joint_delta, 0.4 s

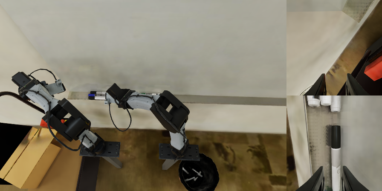R joints 56 105 63 -18 22 -45, 293 106 58, 58 18 -80, 81 1 59, 24. L joints 55 87 70 -44 12 112, 246 491 158, 45 26 -86, -74 -42 -52, 28. Camera -177 -42 965, 47 3 -88, 4 -100 -1

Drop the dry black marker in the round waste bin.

R483510473546510478499 L500500500500500500499
